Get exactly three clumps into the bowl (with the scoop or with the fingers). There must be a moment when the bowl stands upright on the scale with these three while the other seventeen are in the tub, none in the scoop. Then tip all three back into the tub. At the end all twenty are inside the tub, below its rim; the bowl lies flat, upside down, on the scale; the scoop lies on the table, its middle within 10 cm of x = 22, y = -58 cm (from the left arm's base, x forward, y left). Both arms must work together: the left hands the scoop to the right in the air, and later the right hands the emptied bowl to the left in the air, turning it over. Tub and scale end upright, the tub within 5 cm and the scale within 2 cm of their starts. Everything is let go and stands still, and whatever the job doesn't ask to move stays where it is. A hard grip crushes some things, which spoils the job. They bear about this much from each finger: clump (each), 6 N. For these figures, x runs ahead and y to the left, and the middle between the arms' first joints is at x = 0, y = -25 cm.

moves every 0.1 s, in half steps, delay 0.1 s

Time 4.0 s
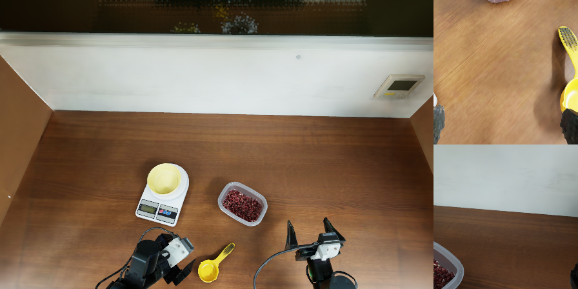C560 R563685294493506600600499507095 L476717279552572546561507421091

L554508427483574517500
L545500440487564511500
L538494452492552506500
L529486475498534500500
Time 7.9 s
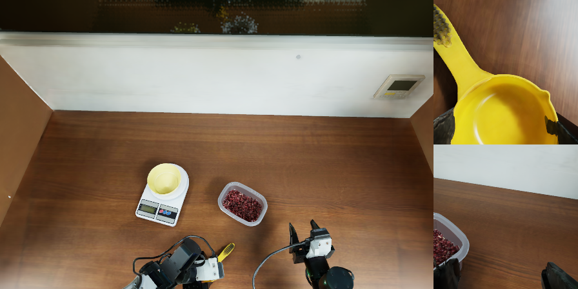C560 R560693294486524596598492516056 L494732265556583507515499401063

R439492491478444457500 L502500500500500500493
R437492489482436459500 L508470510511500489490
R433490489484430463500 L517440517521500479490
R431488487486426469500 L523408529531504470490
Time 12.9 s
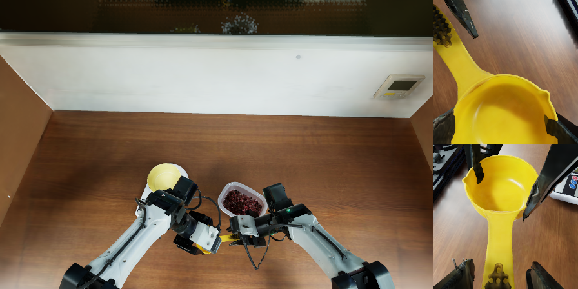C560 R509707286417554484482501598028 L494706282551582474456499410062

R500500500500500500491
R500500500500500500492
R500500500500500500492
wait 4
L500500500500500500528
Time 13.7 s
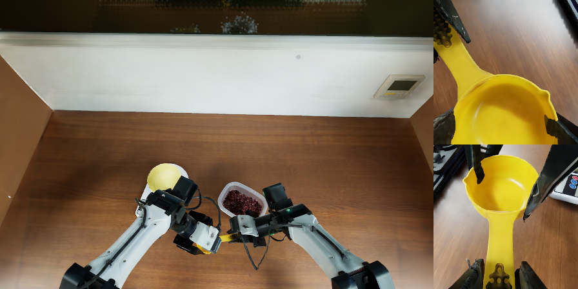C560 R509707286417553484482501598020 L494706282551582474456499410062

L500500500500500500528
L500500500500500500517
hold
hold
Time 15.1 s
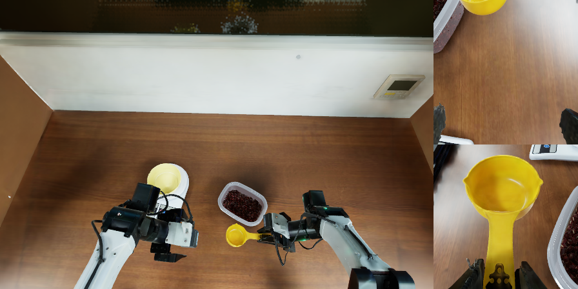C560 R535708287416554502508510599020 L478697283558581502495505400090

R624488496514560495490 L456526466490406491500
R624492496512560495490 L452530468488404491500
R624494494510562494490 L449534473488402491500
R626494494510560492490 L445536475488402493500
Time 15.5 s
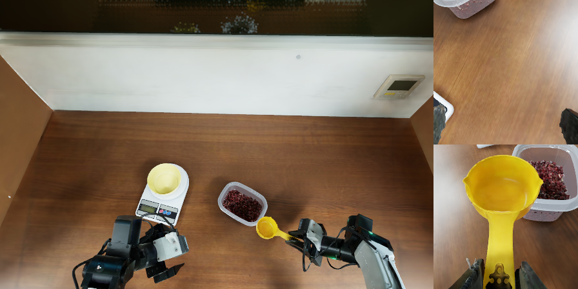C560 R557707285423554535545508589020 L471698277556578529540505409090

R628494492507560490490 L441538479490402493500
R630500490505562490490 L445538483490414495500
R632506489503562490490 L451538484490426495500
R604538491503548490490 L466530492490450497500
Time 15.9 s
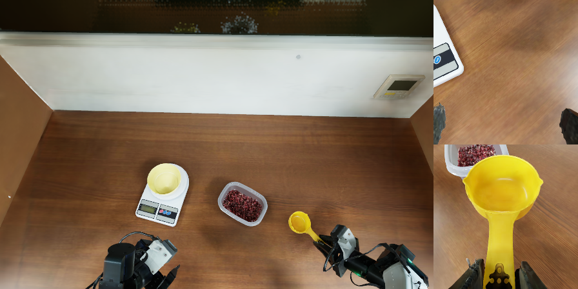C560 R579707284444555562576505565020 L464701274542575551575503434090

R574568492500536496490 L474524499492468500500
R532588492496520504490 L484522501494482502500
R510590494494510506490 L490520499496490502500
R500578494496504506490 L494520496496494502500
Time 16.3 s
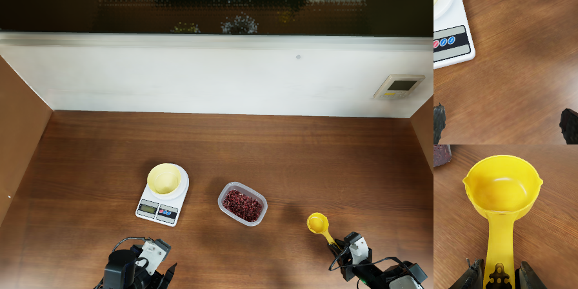C560 R591719283459556572587500550020 L461702274535576555585499447090

R500568494 L494520496
R502546496 L496514498
R504530498 L498506500
R506514500
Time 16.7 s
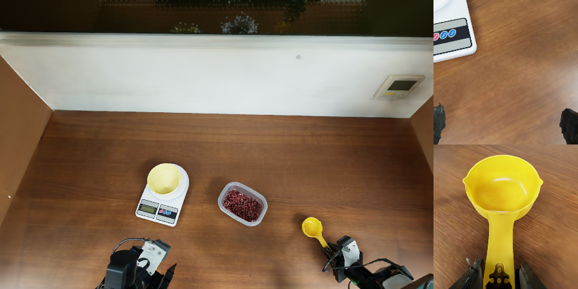C560 R590730283457556571587504549020 L461704273533577554586499449090

R506506500
R506502500
R508500500
R508500500
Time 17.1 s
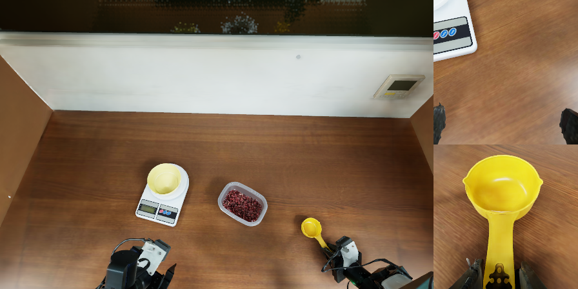C560 R590731283457556571587504549020 L461704273533577554586499449090

R506500500
R504500500
hold
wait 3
R502500502500500498540
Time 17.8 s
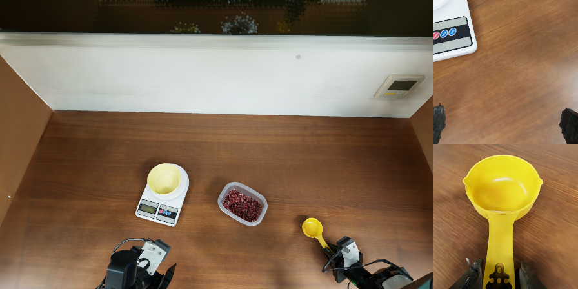C560 R590732283458556572587503548020 L461704273533577554586499449090

R502500502500500498540
R500500500500500498535
R498500500500500500512
R498500500500500500506
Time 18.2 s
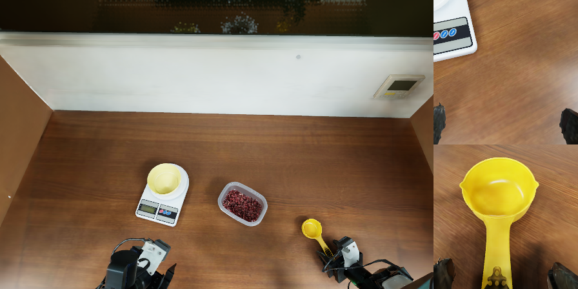C560 R591732283459556572587503548067 L461704273533577554586499449090

hold
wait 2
R508478504505500486500
R518456509513500473500
R517426525512506465500
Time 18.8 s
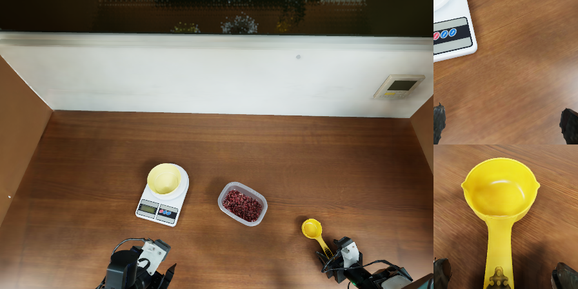C560 R591730283461556573587499548070 L461704273533577554586499449090

R508410540508512466500
R471408558489528489500
R443416571471544513500
R429430572458562534500
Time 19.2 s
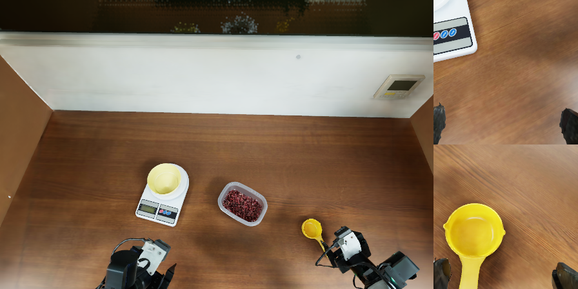C560 R589714291475559577584475547070 L461704273533577554586499449090

R438436573452578536500
R442434575455588528500
R440432575461594520500
R427444566465598512500
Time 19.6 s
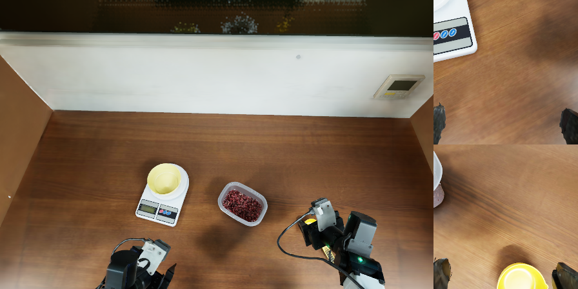C560 R570705302480574564594497533070 L461704273533577554586499449090

R419454562468600508500
R411458561476600501500
R407454563484600499500
R397452567488598499500
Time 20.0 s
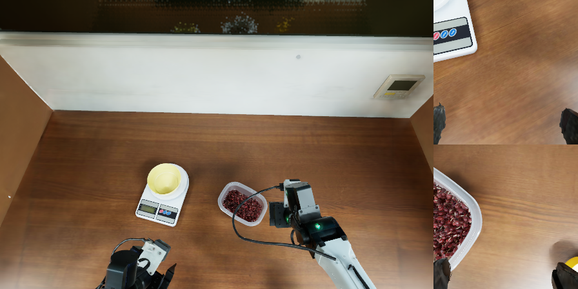C560 R549702308498590544600502500070 L461704273533577554586499449090

R387450570492594500500
R401480565498580504500
R417510556500566508500
R456534534500546506500
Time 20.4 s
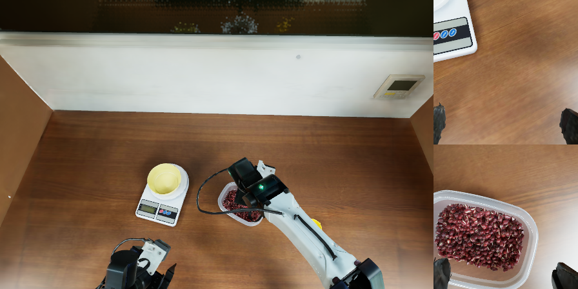C560 R530700316515595529593497463070 L461704273533577554586499449090

R479544523502530504500
R491524514504516504500
R496510506504508500500
R502508500
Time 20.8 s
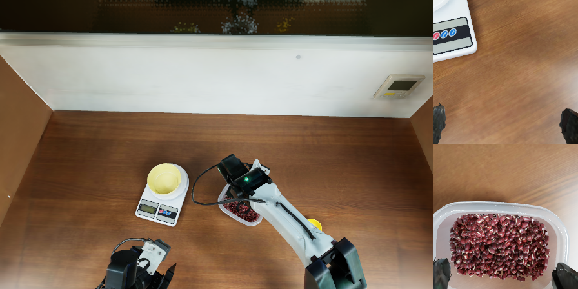C560 R526705319516595526587499450070 L461704273533577554586499449090

R502508502
R500506502
R500506502
R502506502
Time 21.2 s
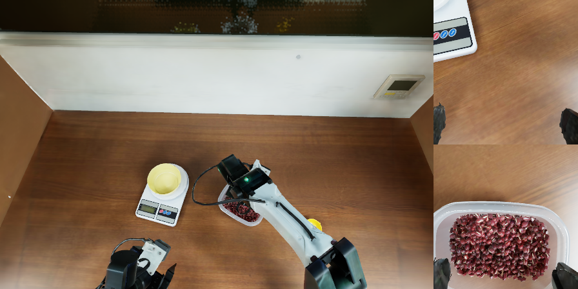C560 R526705319516595526586499449070 L461704273533577554586499449090

R502504502
hold
hold
hold
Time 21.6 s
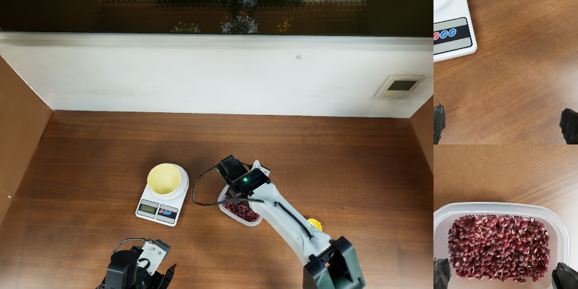C560 R526706319517595526586498448070 L461704273533577554586499449090

hold
hold
hold
R500518504498500502460
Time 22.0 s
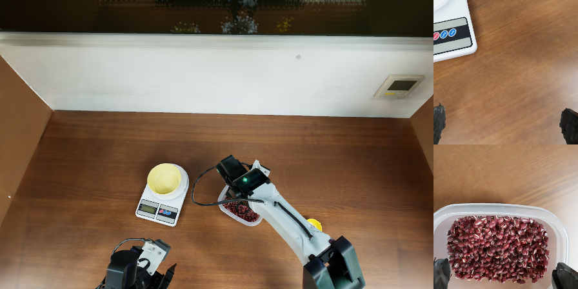C560 R526706319518595526586498448070 L461704273533577554586499449090

R500534510498500502460
R502550510498498502468
R506556510496498502487
R508554508496498504494
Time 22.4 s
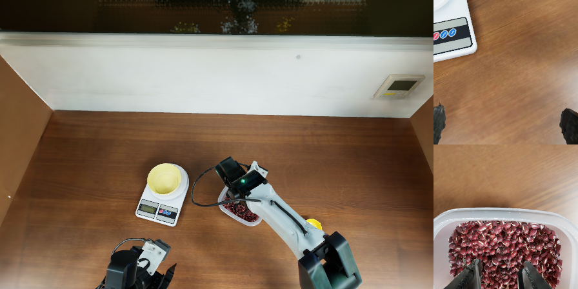C560 R525711321517595528586500448021 L461704273533577554586499449090

R508554510494496504500
R510550509494496504500
R508548510494496504500
R508532504494496502500
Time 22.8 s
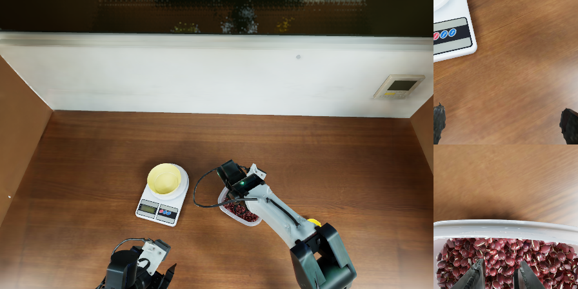C560 R525720323515595528586501449018 L461704273533577554586499449090

R508516500494496502500
R504504500
R504502502
R504500502
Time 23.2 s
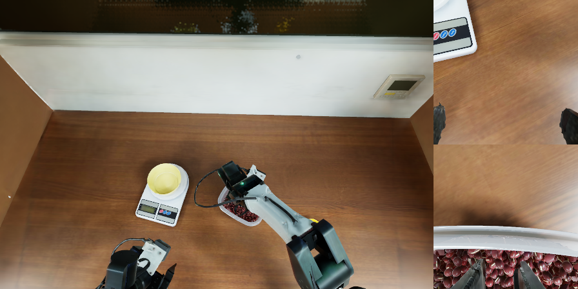C560 R525723323515595527586501449018 L461704273533577554586499449090

R504502502
hold
hold
hold
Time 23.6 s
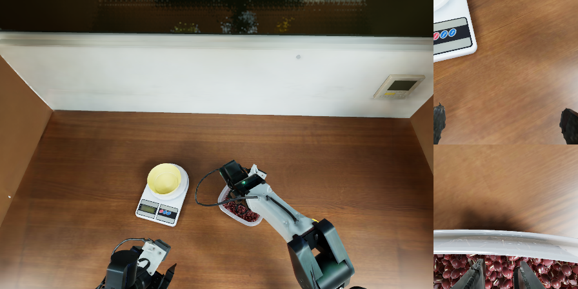C560 R526723323514595526587501450018 L461704273533577554586499449090

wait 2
R502498500
R504498500502502498500
R504504500500502496500
R504510500
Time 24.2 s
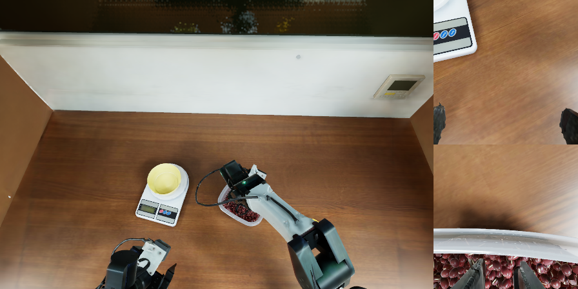C560 R526723323514596526587501450018 L461704273533577554586499449090

R504510500
R506514498498500496500
R506516498496500494500
R504512498498500494500
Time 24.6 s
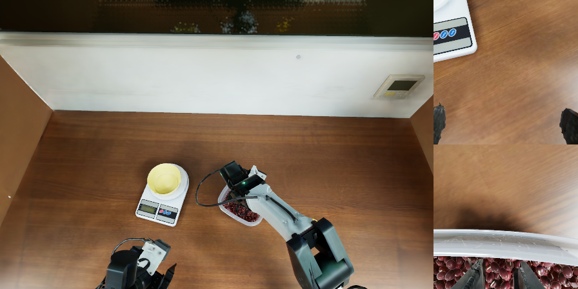C560 R526725323514596525587500450018 L461704273533577554586499449090

R504506500
hold
hold
hold
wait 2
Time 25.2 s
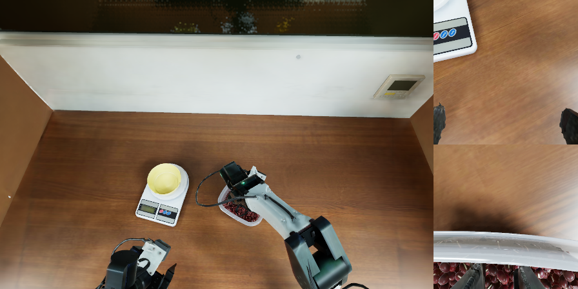C560 R526726323515596524587499450018 L461704273533577554586499449090

hold
R502506502500502498507
R502510502498502498507
R500512504
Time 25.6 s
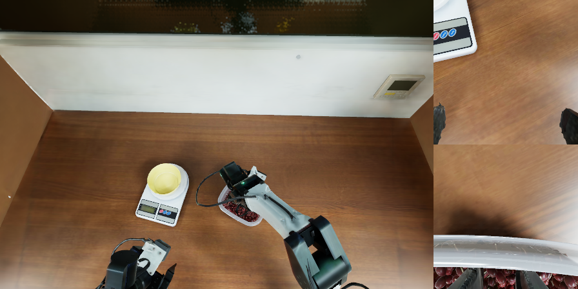C560 R527727323517596524587497450023 L461704273533577554586499449090

R496510506502502500500
R494504508
R494500506
R494498506
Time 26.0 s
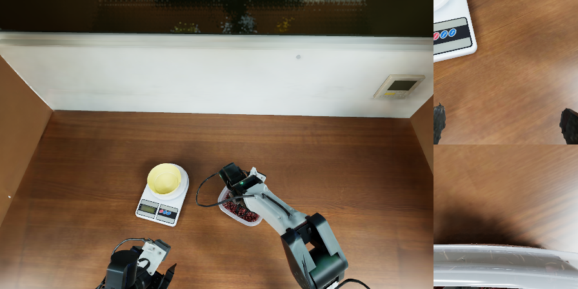C560 R528729323518596523587495450025 L461704273533577554586499449090

R494498506
R494496506
R494496504
R494496504
R496498504
R496498502
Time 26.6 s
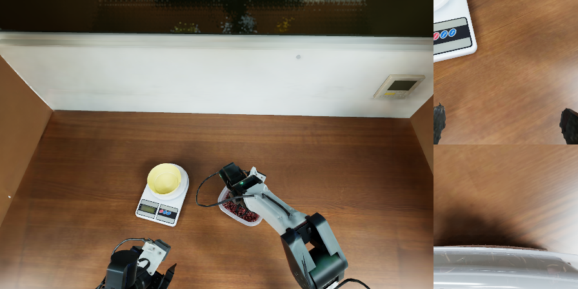C560 R528729323518595524586496450025 L461704273533577554586499449090

R496498502
hold
hold
hold
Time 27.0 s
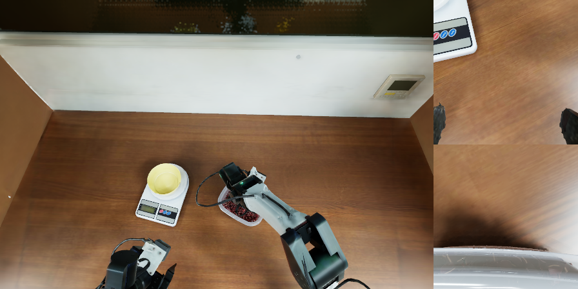C560 R527729323518595524586497449025 L461704273533577554586499449090

hold
hold
R498498500500500502495
R498498502500500502495
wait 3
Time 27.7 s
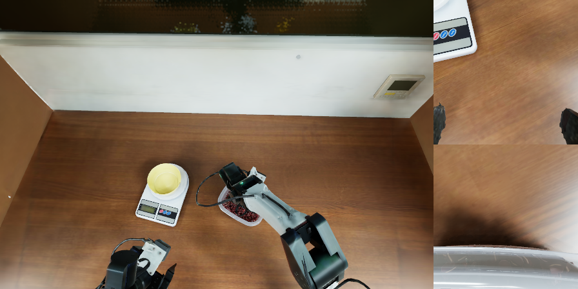C560 R527728323517596524586497449021 L461704273533577554586499449090

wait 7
R496470506506500504500
R495442510514500507500
R491406516523500513500
R491374518531500516500
R475356519537494518500
R461356520539488518500
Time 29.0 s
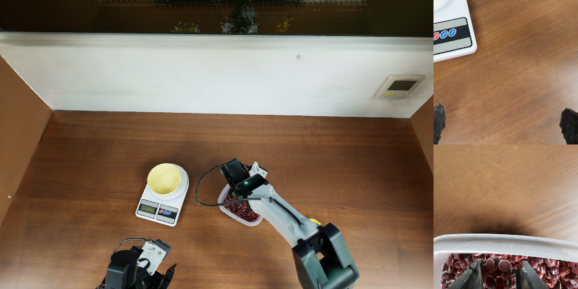C560 R525716326511593534586508450021 L461704273533577554586499449090

R407396529534464508500
R355434531530442497500
R323470531525426485500
R323502531521422477500
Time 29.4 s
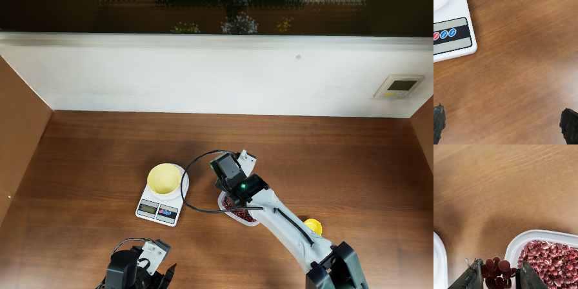C560 R508699332495585553592525469021 L461704273533577554586499449090

R329514533519420471500
R328508535521418473500
R320500535523416475500
R315502531525414475500
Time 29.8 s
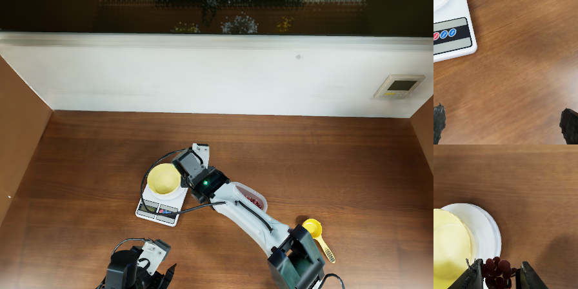C560 R477699340480579558598518510021 L461704273533577554586499449090

R347538518515426473500
R378574506507436472500
R432600497497458474500
R468606492493472478500
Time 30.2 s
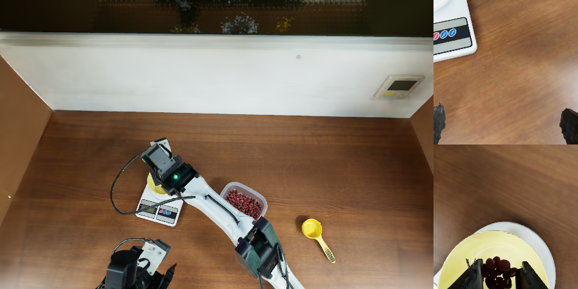C560 R453704345468577555590506544021 L461704273533577554586499449090

R489592487491484482500
R493576488491490486500
R496548490494492490500
R496530490496494494500
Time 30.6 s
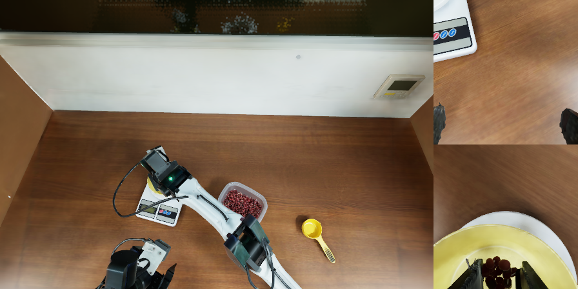C560 R451718345471582549587501550021 L461704273533577554586499449090

R496518490498494496500
R496512490498494496500
R496512490498494496500
R496512490498494496500
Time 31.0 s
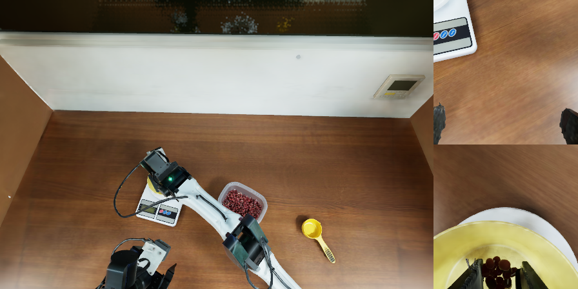C560 R451719345471582549586500550021 L461704273533577554586499449090

R496514490
R498514492
R498510494
R498502496
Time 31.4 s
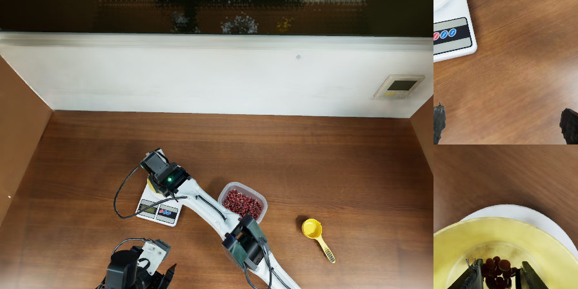C560 R451721344472583547585499552021 L461704273533577554586499449090

hold
hold
hold
hold
